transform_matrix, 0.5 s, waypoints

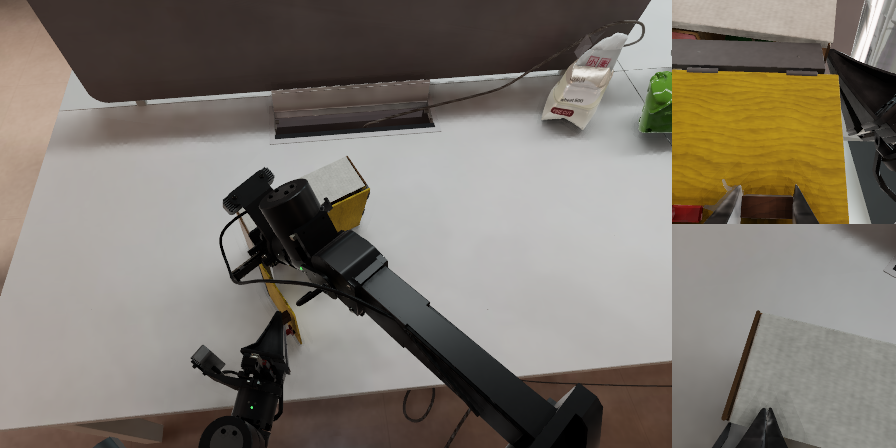R 498 92 170, 59 47 -65, 62 -78 0, 0. L 367 78 114, 97 -25 0, 1 2 100, 26. Camera 164 0 748, 51 -3 -86, -6 -100 0
right matrix: 0.512 0.623 0.591 0.498 0.406 -0.782 0.473 0.092 0.757 -0.002 -0.654 0.170; gripper: 0.000
left matrix: 0.248 0.006 0.969 0.367 0.969 0.016 -0.248 0.078 -0.016 1.000 -0.002 0.114; gripper: 0.026

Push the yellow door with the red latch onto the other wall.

right matrix: 0.473 0.619 0.627 0.493 0.372 -0.785 0.495 0.085 0.799 0.000 -0.602 0.199
left matrix: 0.272 0.006 0.962 0.367 0.962 0.023 -0.272 0.075 -0.023 1.000 0.001 0.115; gripper: 0.014
